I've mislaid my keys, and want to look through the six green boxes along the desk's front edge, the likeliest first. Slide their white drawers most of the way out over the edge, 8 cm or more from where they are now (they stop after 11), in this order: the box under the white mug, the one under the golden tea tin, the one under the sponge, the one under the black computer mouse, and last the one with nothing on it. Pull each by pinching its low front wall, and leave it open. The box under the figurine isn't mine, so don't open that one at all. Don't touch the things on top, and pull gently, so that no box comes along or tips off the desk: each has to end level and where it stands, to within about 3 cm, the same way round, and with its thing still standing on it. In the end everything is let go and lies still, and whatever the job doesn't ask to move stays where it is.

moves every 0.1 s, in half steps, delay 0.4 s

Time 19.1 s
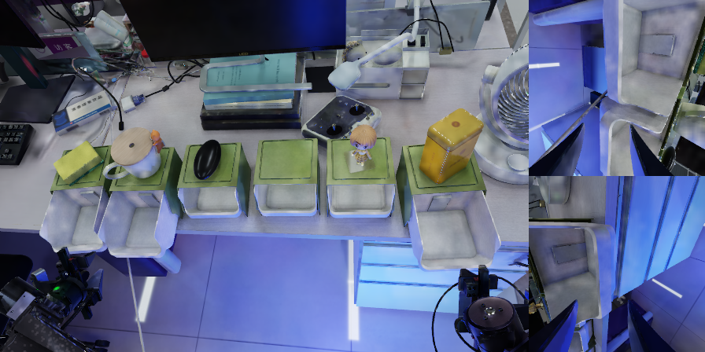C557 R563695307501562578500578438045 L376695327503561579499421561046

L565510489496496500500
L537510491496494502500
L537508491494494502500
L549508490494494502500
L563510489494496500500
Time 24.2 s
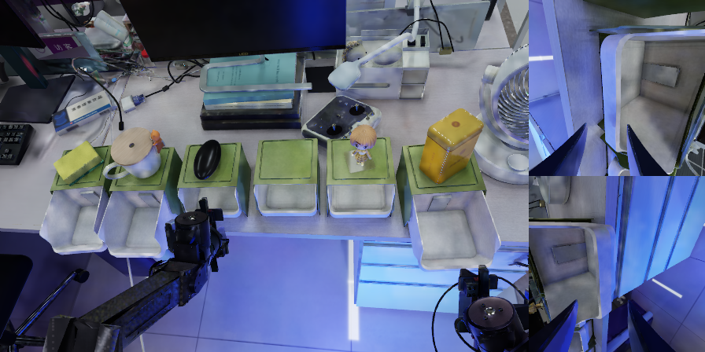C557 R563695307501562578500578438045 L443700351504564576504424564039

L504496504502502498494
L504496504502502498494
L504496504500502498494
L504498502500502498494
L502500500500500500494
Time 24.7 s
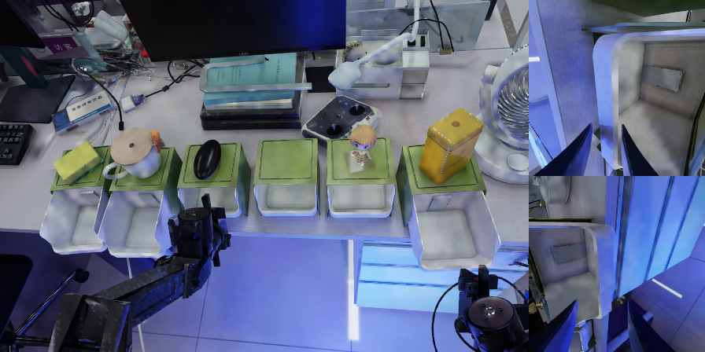C557 R563695307501562578500578438045 L443702354504564577504423563028

L502500500500500500494
L499500488500500500494
L498502476500500500495
L499502462500500500495
L499502456500500500507
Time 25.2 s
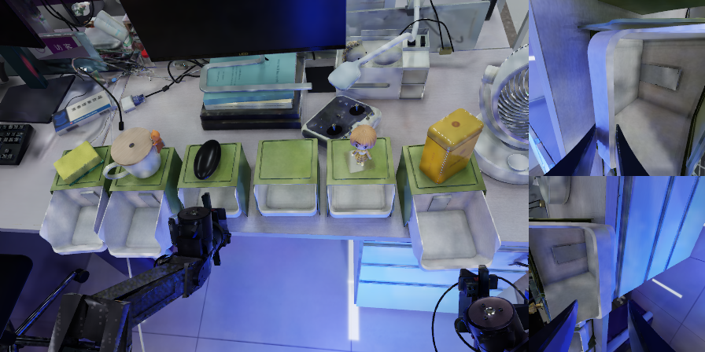C557 R563695307501562578500578438045 L444702355505563577504422563018

L496502452
L494502452
L494502452
L495502454
L496502470
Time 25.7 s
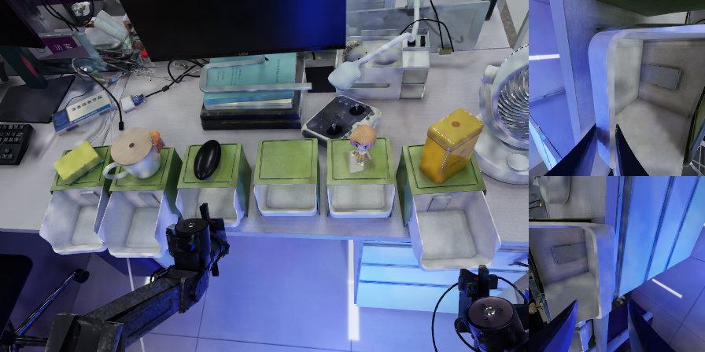C557 R563695307501562578500578438045 L443702347505563578504422563018

L496502476
L496502474
L498502474
L499502480
L497502488
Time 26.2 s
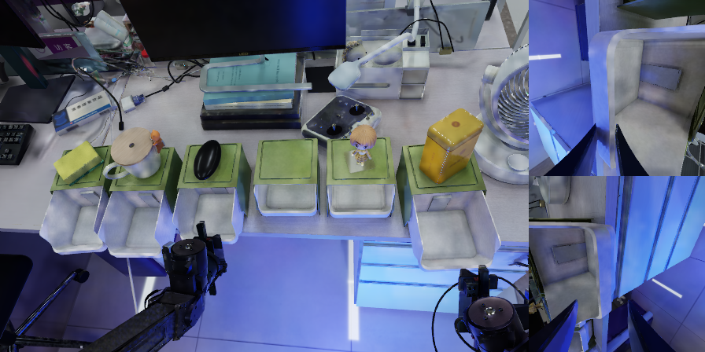C557 R563695307501562578500578438045 L442702338505563578504422563018

L497502488
L497502484
L497504482
L499504484
L499502490
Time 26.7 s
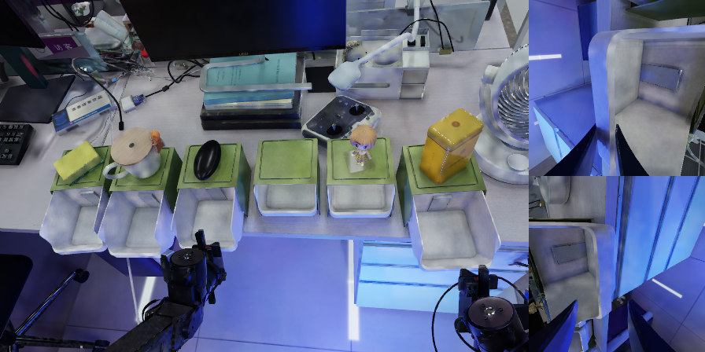C557 R563695307501562578500578438045 L442702334505563578504422563018

L498502494
L498502496
hold
hold
hold
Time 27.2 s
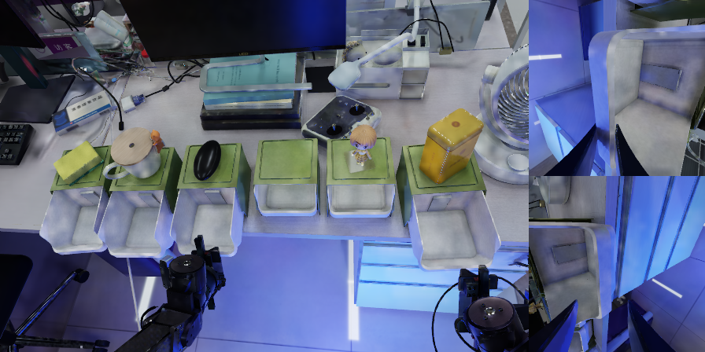C557 R563695307501562578500578438045 L442702331505563578504422562018

hold
L498502498498498500528
L498500498498498500528
L499490486500500500517
L500478476
L511476463
L523478454
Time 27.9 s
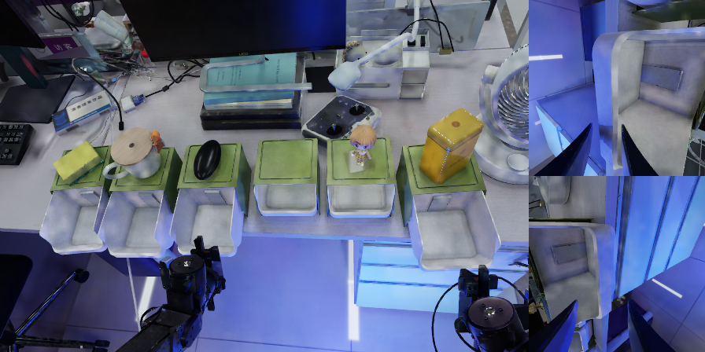C557 R563695307501562578500578438045 L442702330504563577504423563036

L544490465
L559498478
L553496490
L554494494502494498500
L562494491
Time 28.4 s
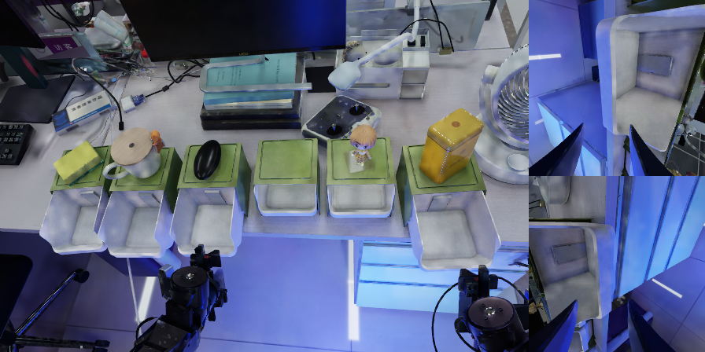C557 R563695307501562578500578438045 L446697323506562578505422562046

L566494491
L566494495
L568496497
L562496497
L553498518
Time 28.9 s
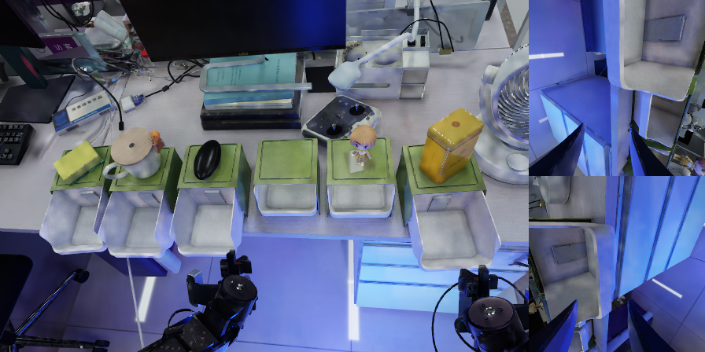C557 R563695307501562578500578438045 L461697320506563577507422563046

L551498538500498500500
L539496561
L525496572
L517498567
L516496559
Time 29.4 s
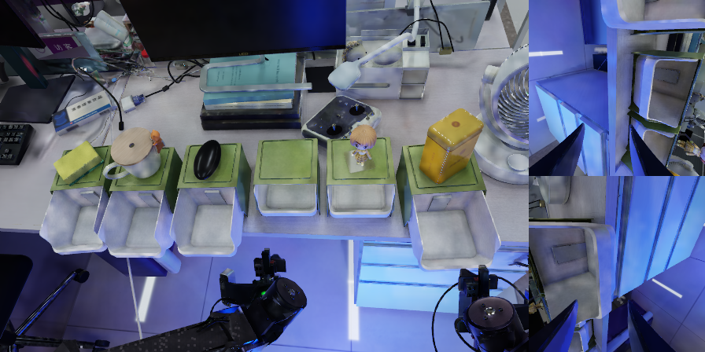C557 R563695307501562578500578438045 L477697321505563577506422563046

L514496551
L511498543
L509498535
L508498529
L507496520
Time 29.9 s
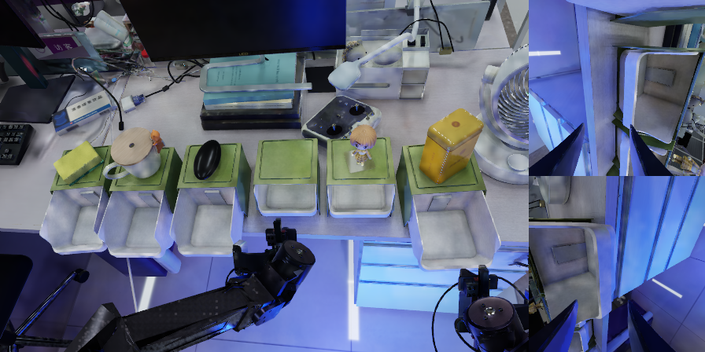C557 R563695307501562578500578438045 L482697336504563578505422563046

L507498516
L505498518
L505498520
L505496520
L507496518
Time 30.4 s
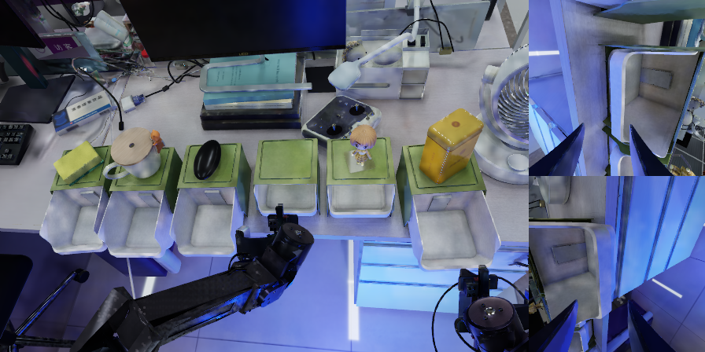C557 R563695307501562578500578438045 L483697342504563577505422563046

L505496514
L505498508
L504498504
L504498504
L504496504
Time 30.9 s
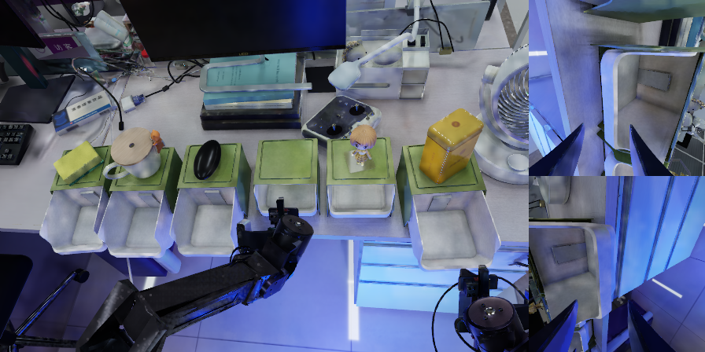C557 R563695307501562578500578438045 L483697346504563577505423563046

L504496504
L502498502
hold
hold
hold
hold
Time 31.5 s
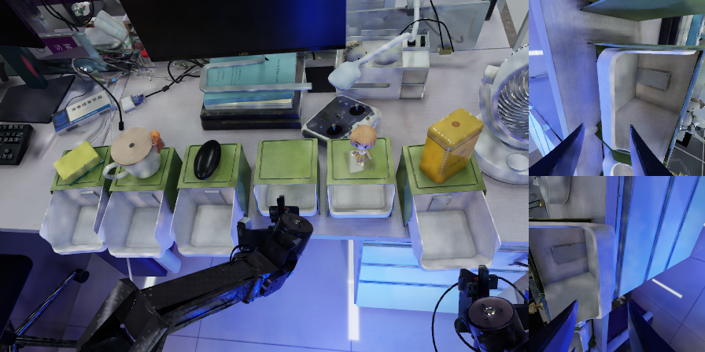C557 R563695307501562578500578438045 L484697346505563577505422563046

L504506506500502500495
L507512512500500500495
L507518520500500500494
L508518525502500500494
L506516524502500500494
L506512522502500500494
L503504514500500500494
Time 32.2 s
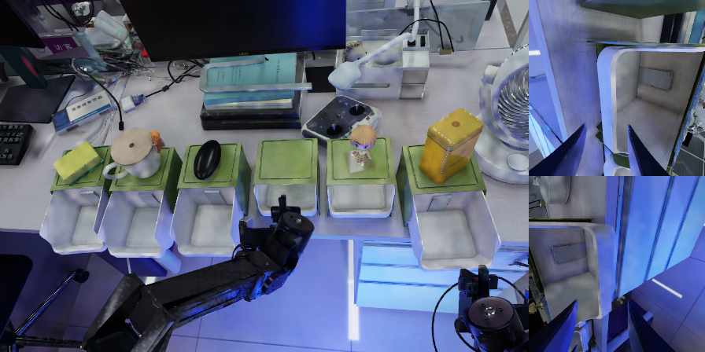C557 R563695307501562578500578438045 L484699348505563577506423563041

L502500504500500498494
L502498500500500500494
L500500498500500500494
L500500498500500500494
L500500500500500500494
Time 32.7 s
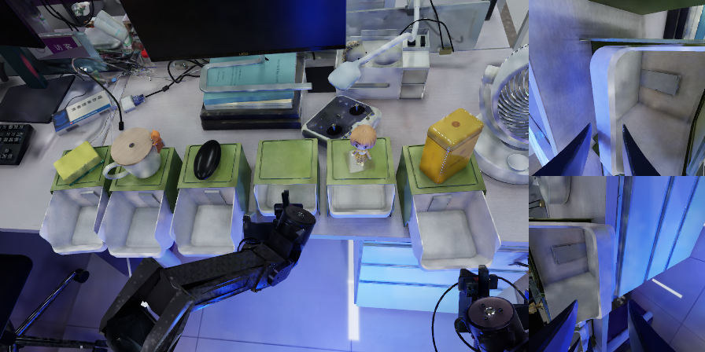C557 R563695307501562578500578438045 L485702352505563577506422563030

L500500500500500500494
L500500498500500500494
L499500488500500500494
L496500476500500500495
L493502464500498500495
